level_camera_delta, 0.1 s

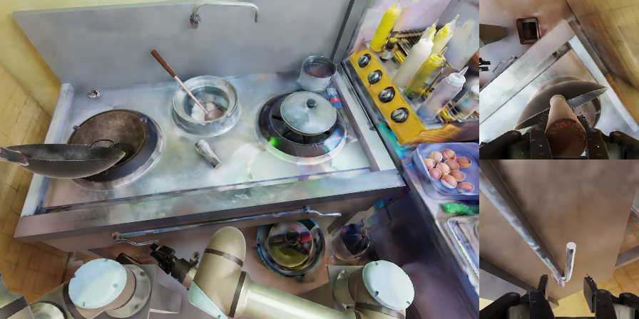R -331 1061 241, -86 1 52, -21 91 -35, 44. L -614 458 325, 2 95 30, -84 -14 52, 36. Camera 944, 1 85 53, 100 -1 0

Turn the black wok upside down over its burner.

R500500500500500500500 L501482501498500499464
